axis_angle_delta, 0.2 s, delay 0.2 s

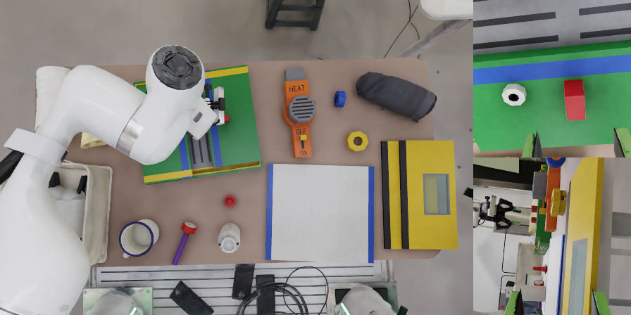R 383 -663 43, 44 89 -8, 9 -14 -99, 52. L 585 170 136, -4 26 -96, -99 -14 0, 54. Camera 451 -5 845, 6 1 -100, -2 -100 -1

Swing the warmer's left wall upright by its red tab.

right position: -2.1 -0.4 -1.1; rotation: 0.69 0.35 -0.63 7.2; gripper: 5.3
left position: 0.0 0.0 0.0; gripper: 5.4
